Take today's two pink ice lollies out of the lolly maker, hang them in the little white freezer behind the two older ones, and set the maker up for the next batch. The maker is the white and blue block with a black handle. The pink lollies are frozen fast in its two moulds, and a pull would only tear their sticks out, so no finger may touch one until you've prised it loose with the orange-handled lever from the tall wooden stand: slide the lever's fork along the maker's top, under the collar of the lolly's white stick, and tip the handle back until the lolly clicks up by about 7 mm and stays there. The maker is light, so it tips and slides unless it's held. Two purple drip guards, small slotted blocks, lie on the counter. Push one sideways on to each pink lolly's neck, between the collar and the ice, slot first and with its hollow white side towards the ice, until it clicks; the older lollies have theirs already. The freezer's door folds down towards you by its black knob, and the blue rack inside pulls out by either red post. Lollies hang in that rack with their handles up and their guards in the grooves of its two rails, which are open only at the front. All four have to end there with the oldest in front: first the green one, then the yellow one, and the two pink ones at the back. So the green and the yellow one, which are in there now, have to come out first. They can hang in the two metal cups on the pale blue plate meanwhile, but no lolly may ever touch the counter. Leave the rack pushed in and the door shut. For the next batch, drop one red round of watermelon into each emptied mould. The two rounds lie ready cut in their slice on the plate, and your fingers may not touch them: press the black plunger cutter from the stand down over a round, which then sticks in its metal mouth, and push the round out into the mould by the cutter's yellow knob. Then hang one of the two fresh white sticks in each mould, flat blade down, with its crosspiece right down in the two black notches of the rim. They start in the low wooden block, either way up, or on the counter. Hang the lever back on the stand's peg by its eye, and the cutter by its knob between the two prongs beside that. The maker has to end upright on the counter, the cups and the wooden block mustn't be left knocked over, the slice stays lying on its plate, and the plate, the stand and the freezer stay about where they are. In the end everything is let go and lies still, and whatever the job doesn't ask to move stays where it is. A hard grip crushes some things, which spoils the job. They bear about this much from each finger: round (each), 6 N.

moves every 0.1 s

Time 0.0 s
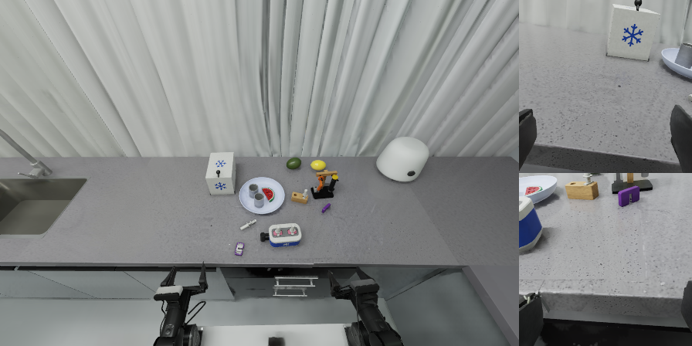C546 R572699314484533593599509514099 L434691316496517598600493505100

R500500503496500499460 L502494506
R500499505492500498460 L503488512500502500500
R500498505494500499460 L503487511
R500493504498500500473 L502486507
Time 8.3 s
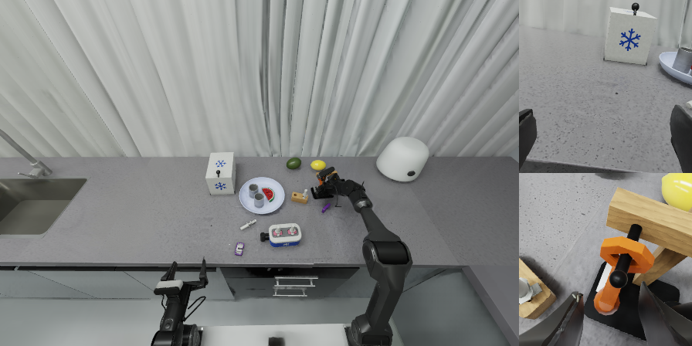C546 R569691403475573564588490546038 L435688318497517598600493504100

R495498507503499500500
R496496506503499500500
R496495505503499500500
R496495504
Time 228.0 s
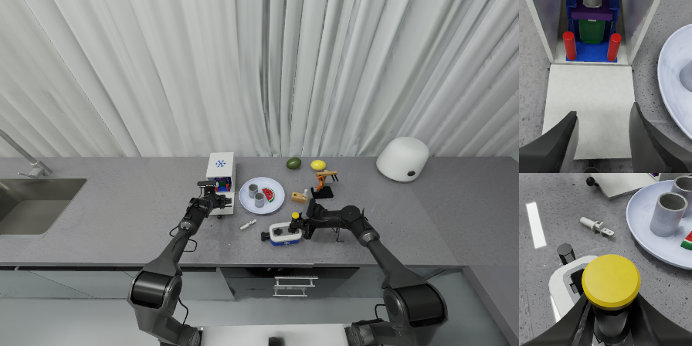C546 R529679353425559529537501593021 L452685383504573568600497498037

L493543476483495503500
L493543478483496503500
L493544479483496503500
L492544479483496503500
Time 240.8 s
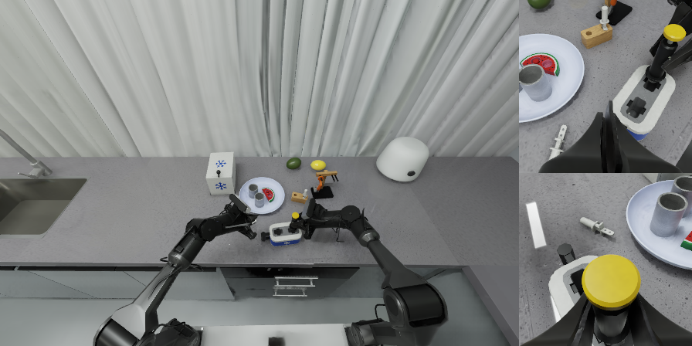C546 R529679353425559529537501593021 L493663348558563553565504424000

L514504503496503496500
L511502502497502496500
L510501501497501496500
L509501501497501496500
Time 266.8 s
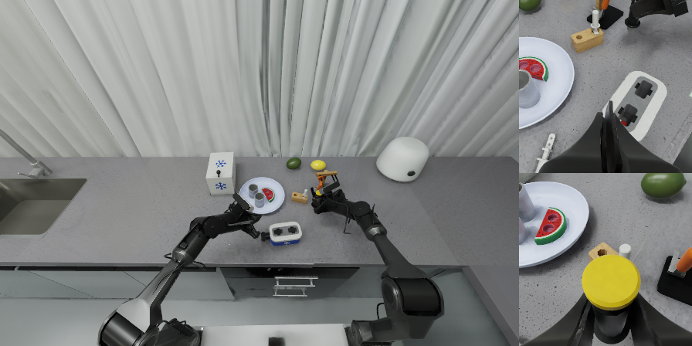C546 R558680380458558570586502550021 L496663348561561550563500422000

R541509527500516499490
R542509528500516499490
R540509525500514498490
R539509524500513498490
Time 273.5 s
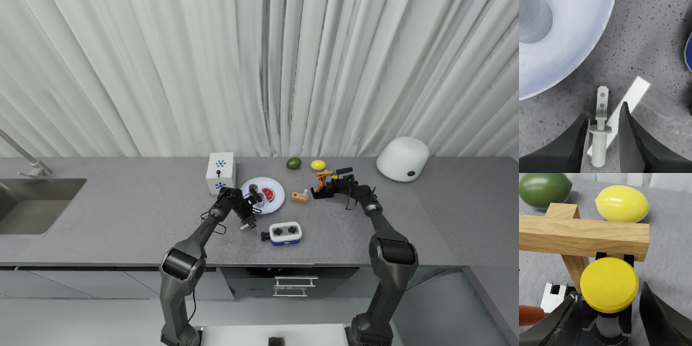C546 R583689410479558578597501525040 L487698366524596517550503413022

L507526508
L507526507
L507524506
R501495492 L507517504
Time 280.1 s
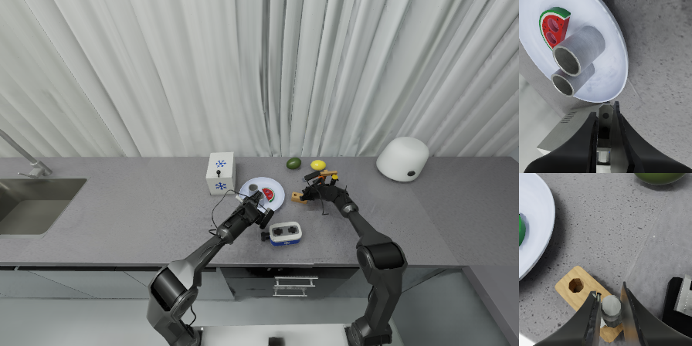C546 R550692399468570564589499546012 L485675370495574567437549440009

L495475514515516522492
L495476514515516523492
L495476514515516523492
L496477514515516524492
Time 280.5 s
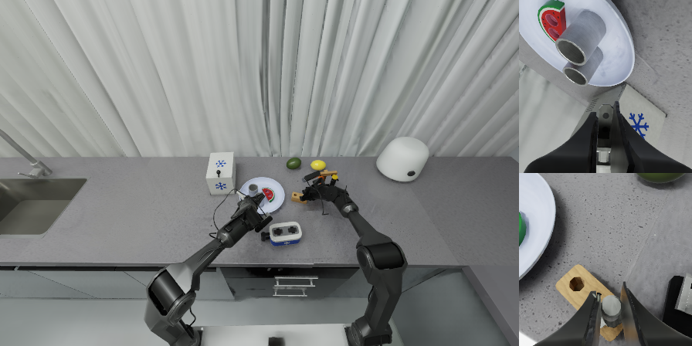C546 R550692399468571563589499546012 L484672372492567574419538456009

L496477513514516524492
L496478513514515525492
L496478513513515525492
L496478512513515526492
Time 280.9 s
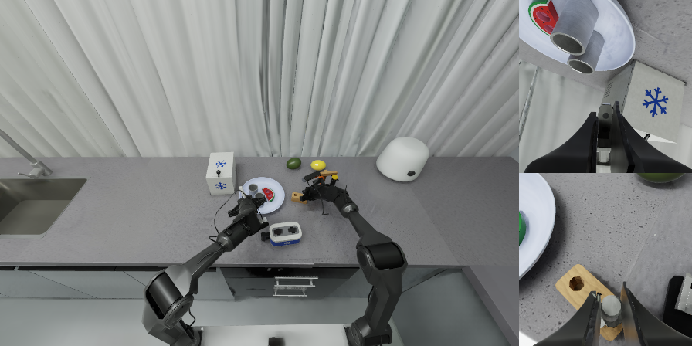C546 R550692399468571563589499546012 L484670373490560579408524470009

L496479512513515526492
L496479512513514527492
L496479512513514527492
L496479511512513528492
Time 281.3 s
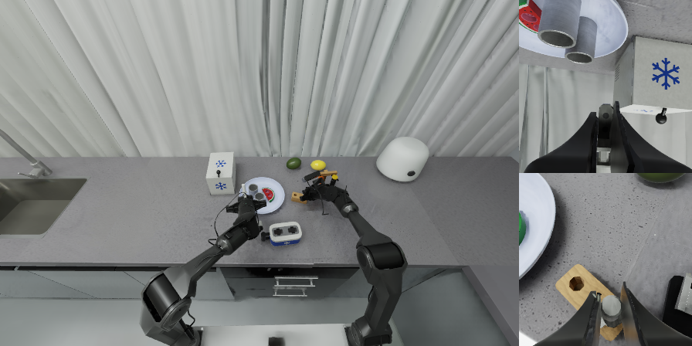C546 R550692399468571563589499546012 L483668374489553584401503486009

L496479511512513528492
L496479510512513529492
L496479510512512529492
L496479509512512529492
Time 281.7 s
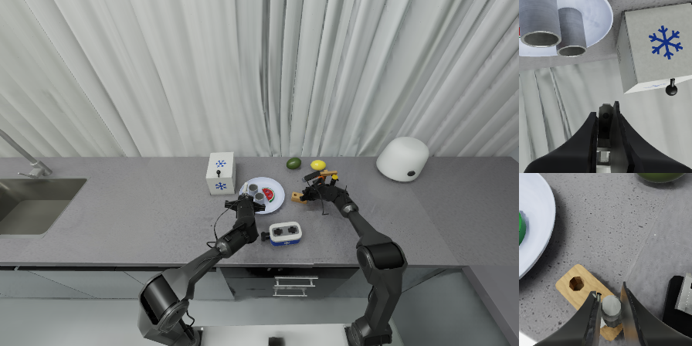C546 R550692399468571563589499546012 L482666375489544589403476500009

L497480509511511527492
L497480508511510526492
L497482508509506519492
L497483507508504513492
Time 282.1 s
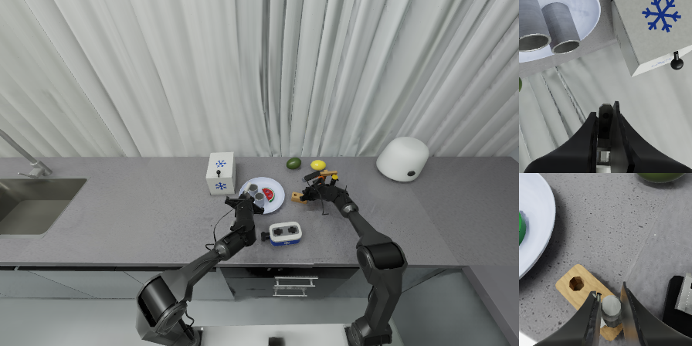C546 R550692399468571563589499546012 L482664376492539592409460509009

L497484507507502509492
L497485507506501508492
L496485507506500508492
L496485507506500507492
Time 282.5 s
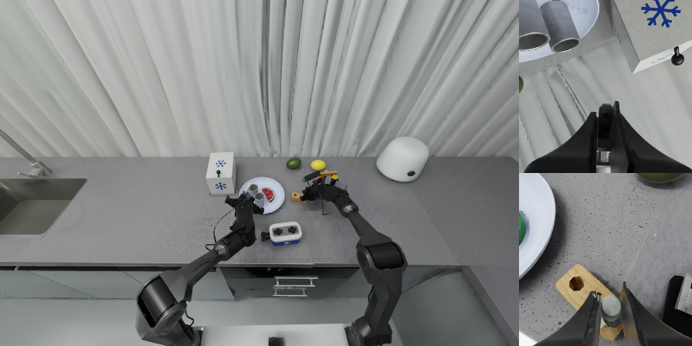C546 R550692399468571563589499546012 L482664376492538592410458510009

L496487506506500506492
L496490505504499505492
L497493503503499503492
L498497502
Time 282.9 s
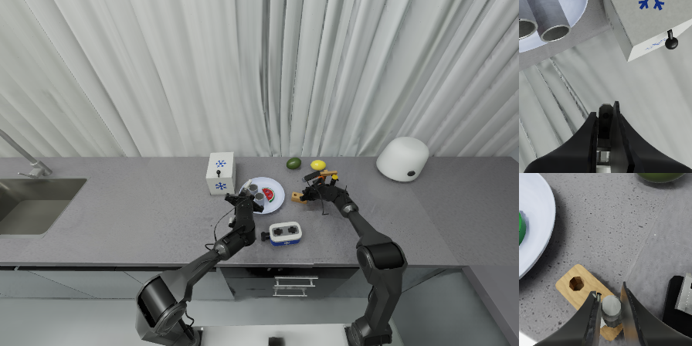C546 R550692399468571563589499546012 L482660377492533594412453509009

hold
hold
L500502501
hold
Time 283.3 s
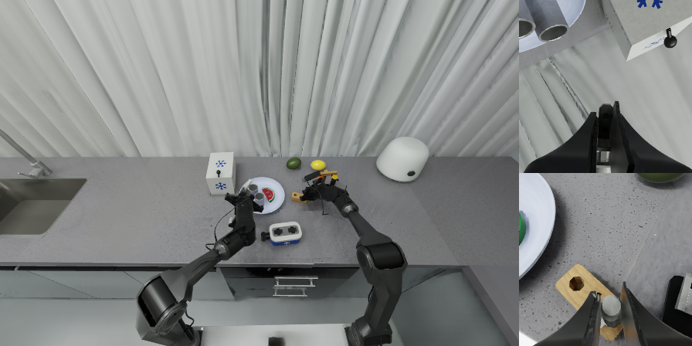C546 R550692399468571563589499546012 L482660377491532594412452508009

hold
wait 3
R500492500
R500483500
R500471500
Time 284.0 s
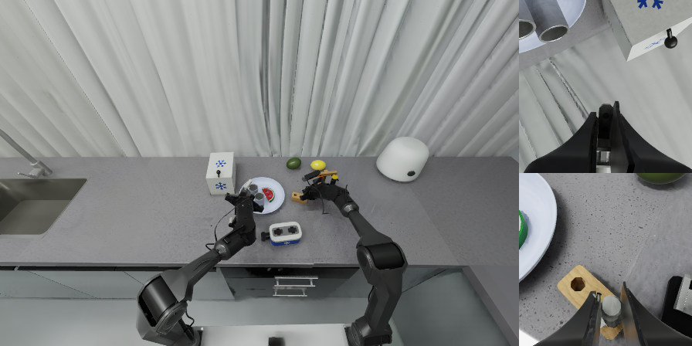C546 R550690399468571563589499546012 L482661377491533594412452508009

R500463499
R494460485502495500490
R488461471503490500490
R483471463503485499490
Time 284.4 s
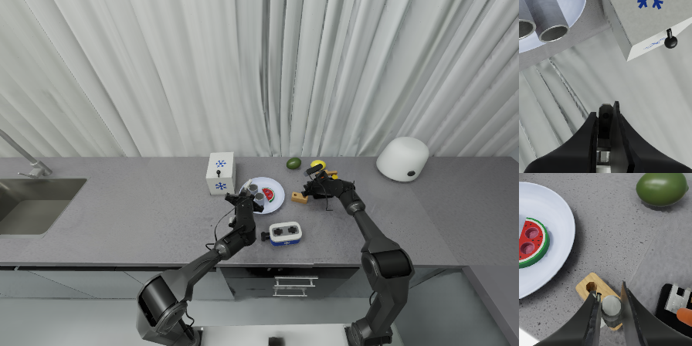C546 R549676394465570563586497551012 L482661377491533594412452508009

R479482459501483499490
R478494462499484499490
R478500462498483500490
R477502461498483501490
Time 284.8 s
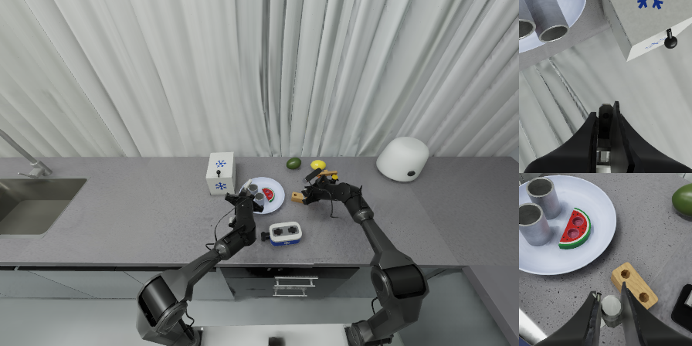C546 R543671381456570557575494565012 L482661377491533594412453508009

R479504465498484501490
R478505464498483501490
R477507462498482502490
R478509466497484502490
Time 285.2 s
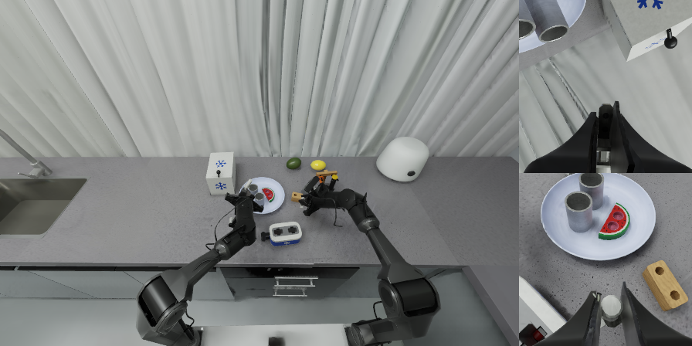C546 R538670369448569550563492578012 L482661377491533594412453508009

R479512467496484503490
R480514470495485503490
R481516472494486503490
R482515476494488503490
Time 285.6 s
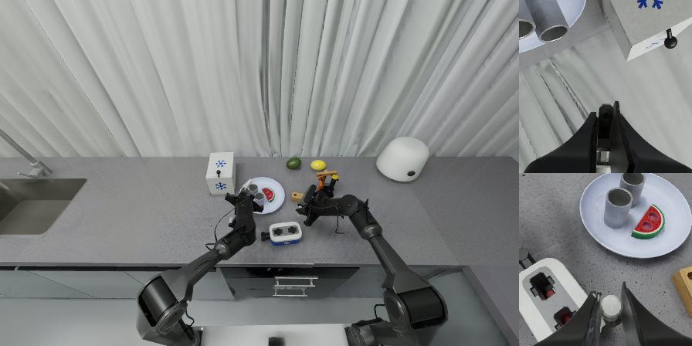C546 R534671360441569542551492586012 L482661377491533594412453508009

R486513484494492503490
R488514486494493503490
R488515487493493503490
R488516487493493503490
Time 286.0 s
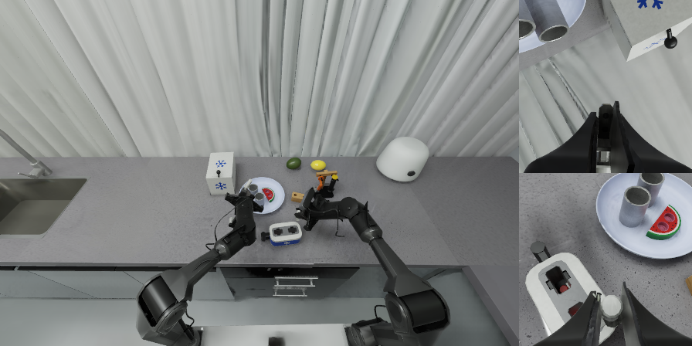C546 R533672357439570538546492589012 L482661377491533594412453508009

R488515488493494504490
R488515488493494504490
R488514488492494504490
R488514487492494503490
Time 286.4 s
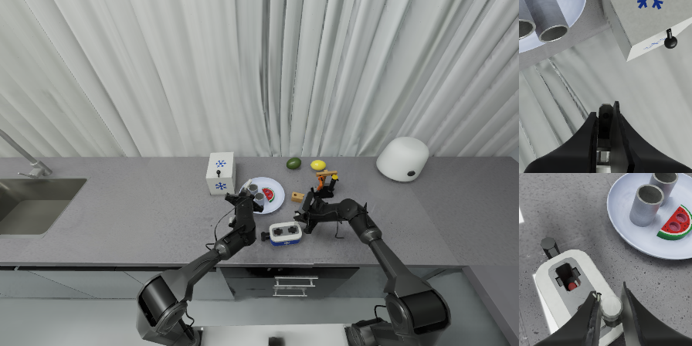C546 R532673355437570535542493590012 L482661377491533594412453508009

R490513490492495503490
R491512492493496503490
R492511494493497503490
R492511494493497504490
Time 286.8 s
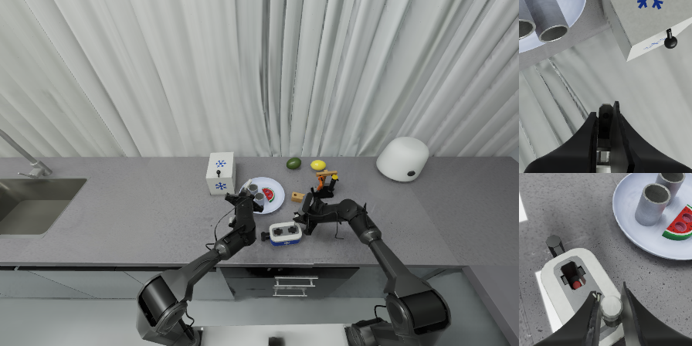C546 R531674354437570533540493591012 L482661377491533594412453508009

R492511494493498504490
R492511494493498504490
R494510496494498503490
R496508498496498501490
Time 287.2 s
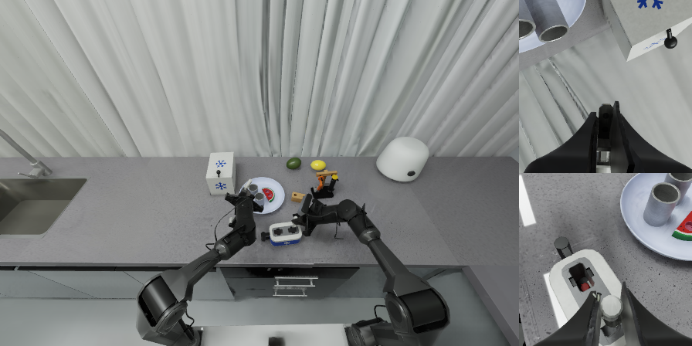C546 R530675352435570530539498592012 L482661377491533594412453508009

R497506499497499501490
R499503500
hold
hold
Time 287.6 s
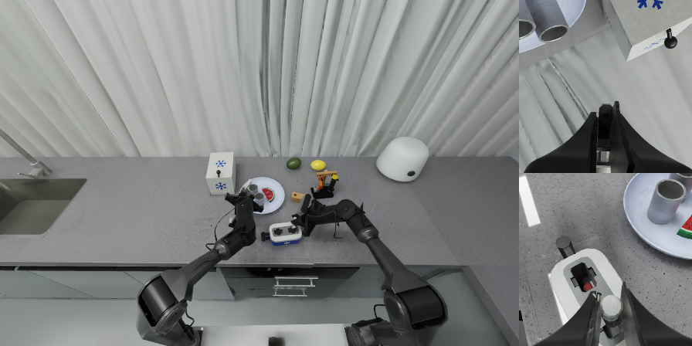C546 R529676352434570528539500592012 L482661377491533594412453508009

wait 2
R500508500500499499490
R500514499
R500514499500498499490
R499513500
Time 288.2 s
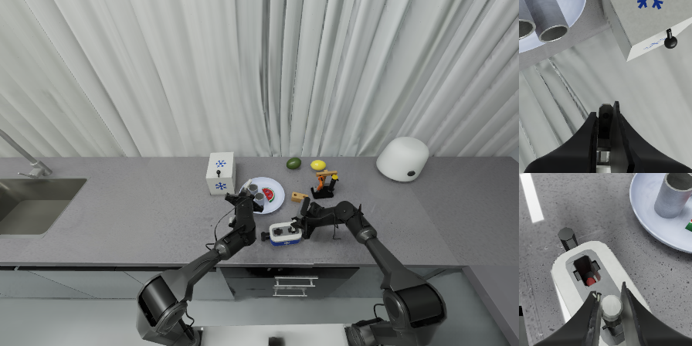C546 R529680351434571526537500593012 L482661377491533594412453508009

R499511501
R500511501
R500509502500499500490
R500505502
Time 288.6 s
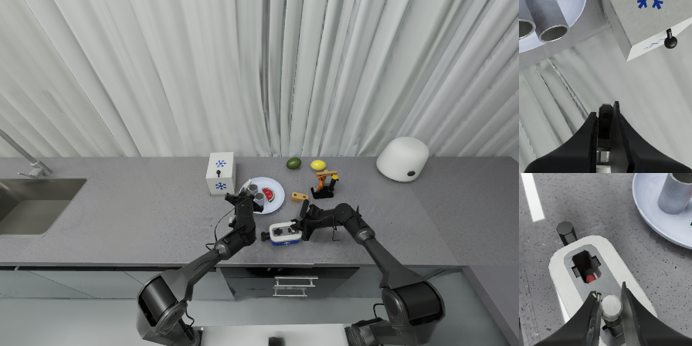C546 R529683351434571525536500593012 L482661377491533594412453508009

R500502501
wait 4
R501502501
R500504501
R501507501
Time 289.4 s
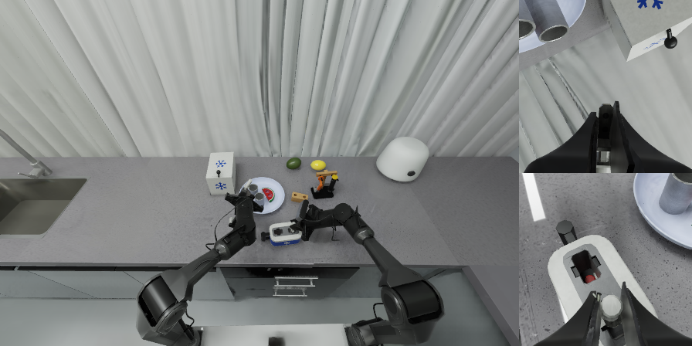C546 R529684352433570525535500594012 L482661377491533594412453508009

R501509501
R501507500
R501505500
R501503500
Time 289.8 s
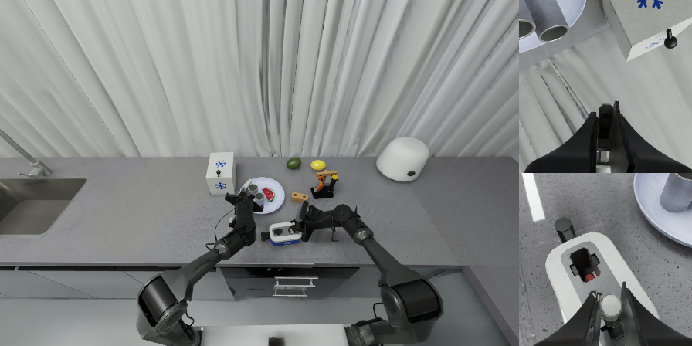C546 R529685352433570525535500594012 L482661377491533594412453508009

R501503500
R501503500
R501503500
R501503500
R501502500
R501502500
R501502500
R501502500
R501502500
R501502500
hold
R500499500
R500497500
R502496501500502499490
R503495503501504499490
R503495503501504499490
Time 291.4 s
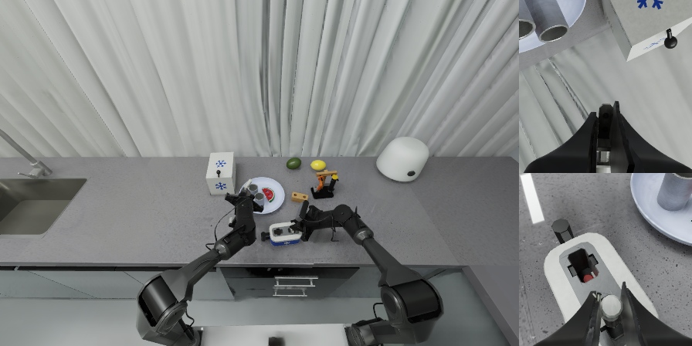C546 R529686352434570526538501593012 L482661377491533594412453508009

R503495502502502499490
R500493500
R500493499
R500493499
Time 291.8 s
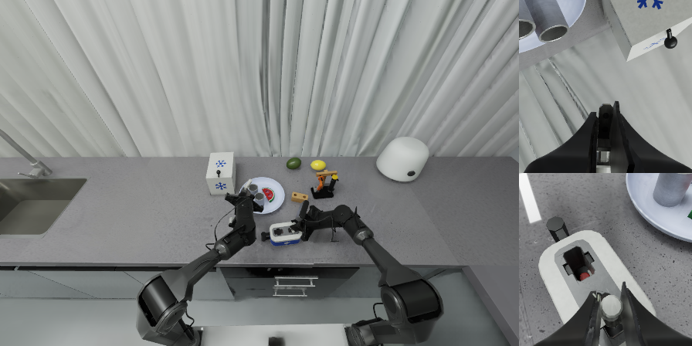C546 R530686352435571527539501592012 L482661377491533594412453508009

R500493499
R500495500
R499498500
R499500500
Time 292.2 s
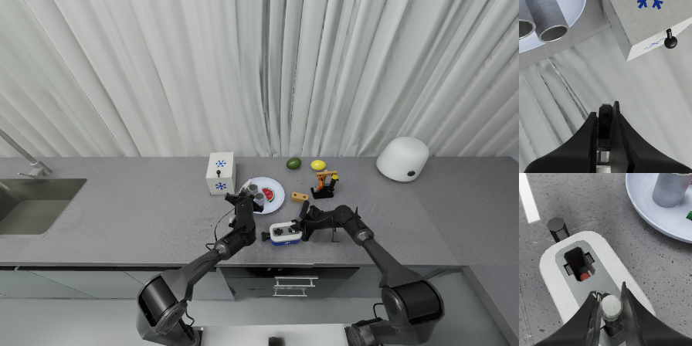C546 R530686352435571528539500592012 L482661377491533594412453508009

R499502500
R499502500
hold
hold
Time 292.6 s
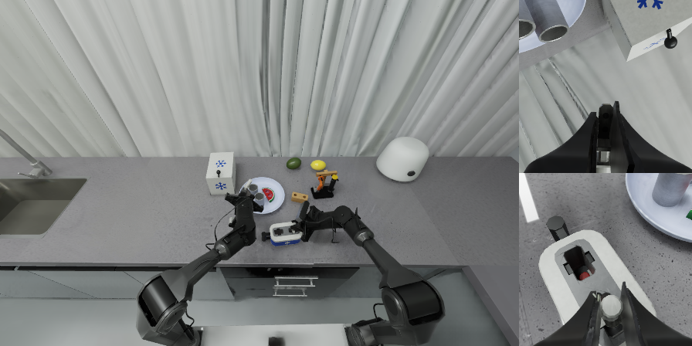C546 R530686352435571528539499592012 L482661377491533594412453508009

hold
hold
hold
R499500500499500500518
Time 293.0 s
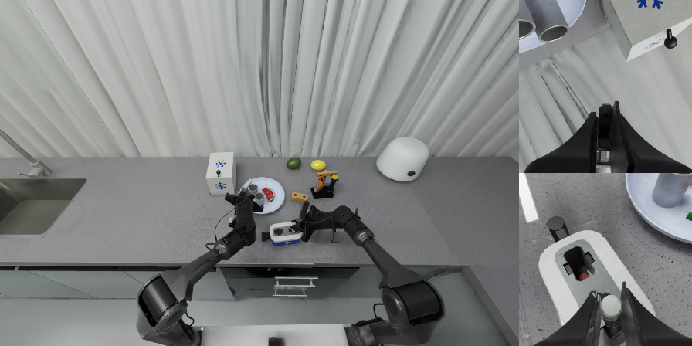C546 R530686352435571528539499592014 L482661377491533594412453508009

R500500500499500500518
R499500500499500500513
hold
hold
hold
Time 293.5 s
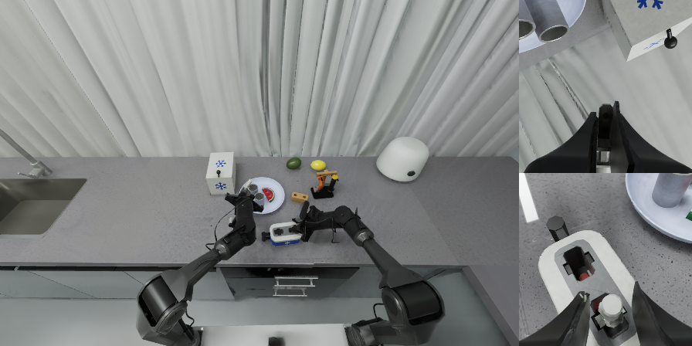C546 R530686352435571528539499592029 L482661377491533594412453508009

hold
hold
hold
hold
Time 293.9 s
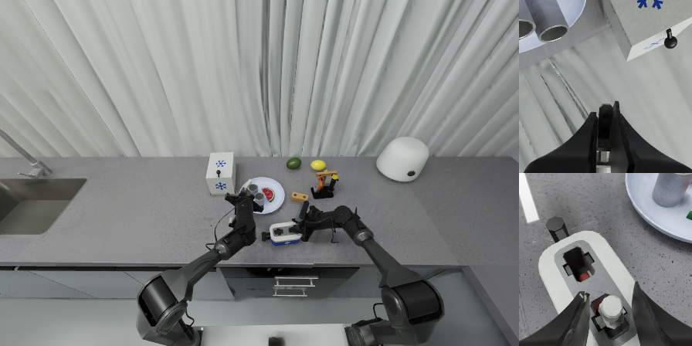C546 R529686352435571528539500592029 L482661377491533594412453508009

R506492498
R511486495
R515473492498504500500
R516462490496508501500
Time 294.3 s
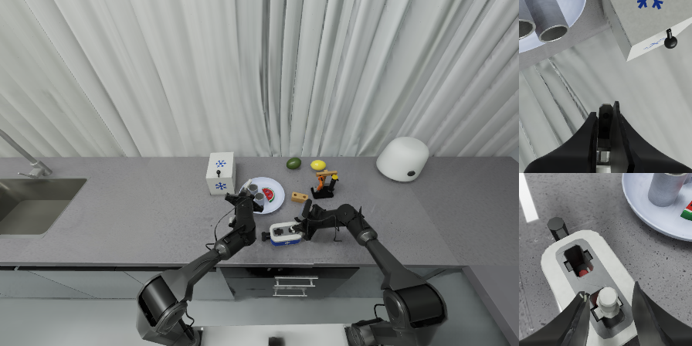C546 R532683352436571528540500592029 L482661377491533594412453508009

R510460491493514502500
R504463493491518502500
R500468495491521503500
R497470497491522503500
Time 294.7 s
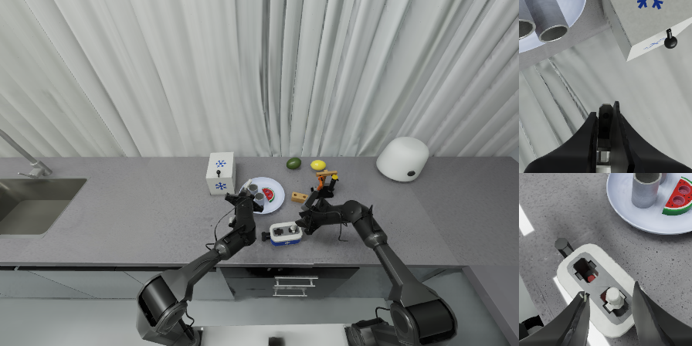C546 R534671350440573533555509583029 L482661377491533594412453508009

R496471499492522505500
R497471501493522505500
R498471503494522506500
R499471504495523507500
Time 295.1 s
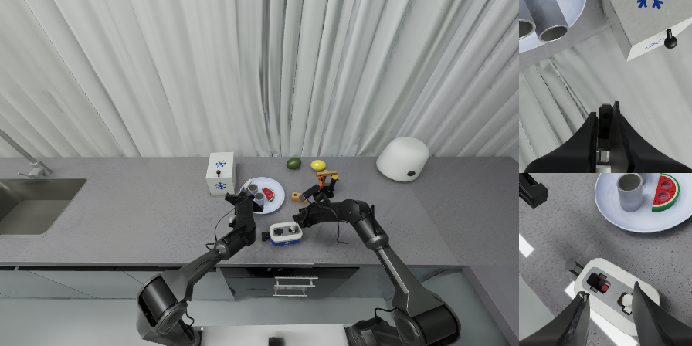C546 R531662349445574538574522564029 L482661377491533594412453508009

R499470506496523508500
R499469507497522509500
R499469508498522510500 L508500494500503500492
R499469507499522510500 L516500489500505500492
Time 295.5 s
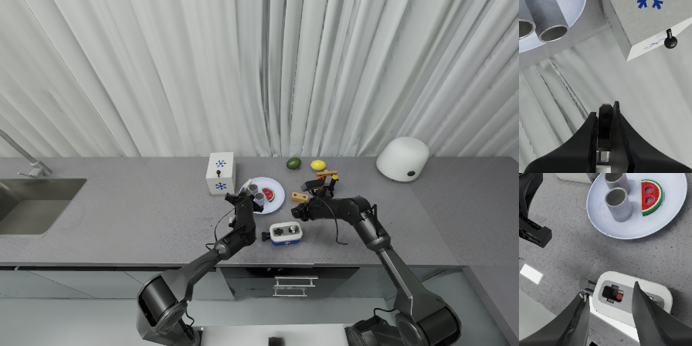C546 R529654349448573545584534542029 L482661377492533594412453509009

R499471505500520510500 L527500482500508500492
R500471504501519510500 L535501475499511500492
R501475504503515508500 L532501476499510500492
R502477504504513507500 L531499475500510500492
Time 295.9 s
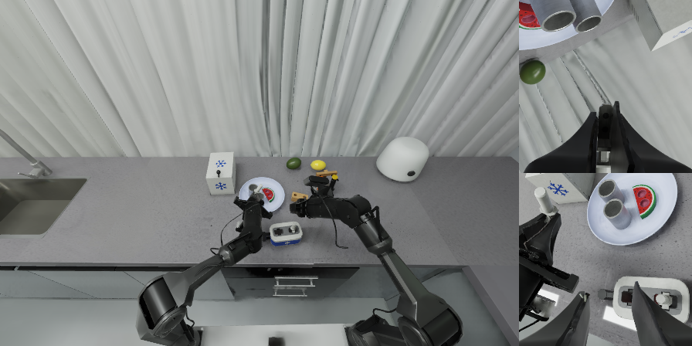C546 R528649349450571549586544525029 L492661372500533594414453517009

R502479504505512506500 L533499474500510500492
R502479505505512506500 L534500473500511500492
R503481506506508504500 L533499473500510500492
R504483508507505503500 L529500475500509500492
